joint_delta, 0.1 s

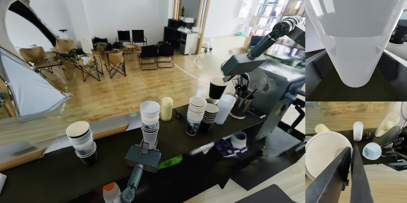R joints 12 19 13 -89 84 86 17, 589 -580 338, 51 -1 -86, 0 -100 0, 5. L joints -103 -110 155 -51 105 32 -114, 585 -181 35, 81 -58 -7, -58 -81 0, 62. Torso joints 275. Base. Head -20 35. Camera 99 -19 654, 77 -28 -57, -33 -94 1

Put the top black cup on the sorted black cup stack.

R500499500500501500499496 L500500500500500500500497 B500500499 E500500
